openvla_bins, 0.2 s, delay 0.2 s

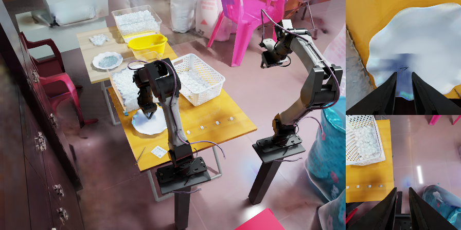R 423 -227 1230, -17 28 95, 94 -24 24, 23. L -124 0 1332, -1 70 71, 45 64 -62, 29. Camera 991, -1 -69 -72

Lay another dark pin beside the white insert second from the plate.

128 128 128 128 128 128 66 128 128 128 128 128 129 81
